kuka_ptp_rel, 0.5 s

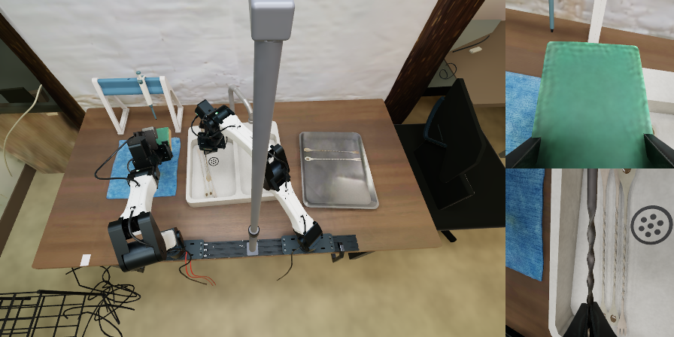R joints 41 138 137 -73 -19 35, 364 138 148, -1 41 -91, 15 -90 -41, 4. L joints 14 70 40 -2 12 -4, 372 305 197, 86 0 -51, 10 -98 16, 57. Camera -183 -19 999, 48 -3 -88, -5 -100 1

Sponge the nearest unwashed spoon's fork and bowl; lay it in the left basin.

R: PTP_REL {A1 0.13, A2 -0.79, A3 -1.65, A4 -0.33, A5 0.00, A6 0.70}
R: GRIP(0.0)
L: PTP_REL {A1 -0.20, A2 -0.15, A3 -0.20, A4 0.24, A5 -0.18, A6 -0.21}
L: GRIP(16.2)
